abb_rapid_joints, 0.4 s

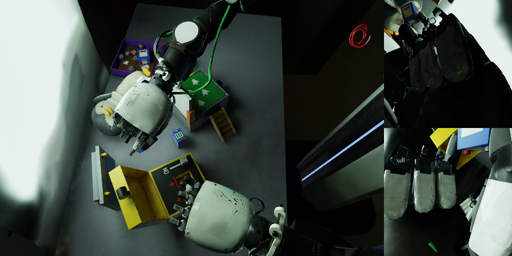R joints -9 -108 109 -91 16 6, 573 142 152, -18 42 -89, -55 -79 -27, 39, tips 41 104 70, 45 41 75, 24 75 5, 38 73 -10, 51 70 -25. L joints 74 -32 58 -10 -62 34, 437 282 189, 7 -74 -67, 93 -19 31, 35, tips 34 -99 76, 37 -39 78, 22 -73 12, 37 -72 -1, 51 -71 -14. Camera 461 380 678, 1 -46 -89, -100 -2 0
T_ROB_R: MoveAbsJ [-9.1,-108.2,109.1,-90.8,15.7,5.9], vmax, fine, tool0;
T_ROB_R: g_MoveTo 38.7;
T_ROB_R: Set_thumb [40.8,104.4,69.5];
T_ROB_R: Set_index [45.1,40.6,75.0];
T_ROB_R: Set_middle [24.2,75.0,4.9];
T_ROB_R: Set_ring [38.0,72.6,-9.8];
T_ROB_R: Set_little [50.8,69.5,-25.2];
T_ROB_L: MoveAbsJ [73.6,-31.7,57.9,-10.5,-62.3,34.3], vmax, fine, tool0;
T_ROB_L: g_MoveTo 35.2;
T_ROB_L: Set_thumb [34.3,-99.5,75.6];
T_ROB_L: Set_index [36.7,-38.6,78.2];
T_ROB_L: Set_middle [22.0,-72.9,12.2];
T_ROB_L: Set_ring [37.0,-72.0,-0.6];
T_ROB_L: Set_little [51.4,-70.6,-13.7];

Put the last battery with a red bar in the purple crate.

T_ROB_R: MoveAbsJ [-7.6,-104.2,108.2,-99.6,16.5,4.0], vmax, fine, tool0;
T_ROB_R: g_MoveTo 0.0;
T_ROB_R: Set_little [50.8,69.5,-25.3];
T_ROB_L: g_MoveTo 40.5;
T_ROB_L: Set_thumb [34.4,-99.0,75.5];
T_ROB_L: Set_index [36.7,-39.0,78.1];
